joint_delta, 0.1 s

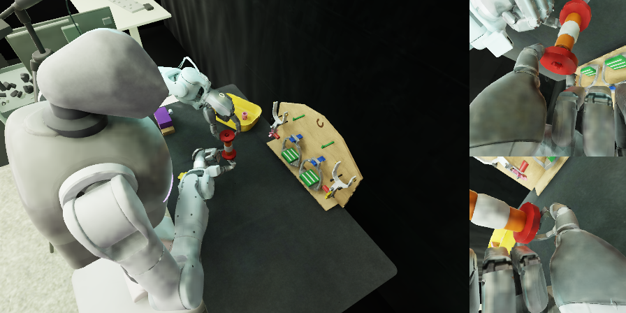R joints 20 -26 32 104 96 1 9, 407 38 99, 100 1 -7, 0 -100 -9, 64, tips -57 -60 202, -56 -139 201, -27 -79 96, -7 -82 91, 12 -87 82. L joints 58 -52 33 116 -98 31 -18, 409 53 214, -5 -31 -95, 95 -30 5, 56, tips -57 62 197, -56 130 198, -26 79 97, -7 82 92, 11 86 82. Camera 86 -554 926, 32 54 -78, 86 -51 0

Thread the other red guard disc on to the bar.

R500500500500500500500457t500501500i500501500 L498501497496494495505457t500500500m500500500l500500500
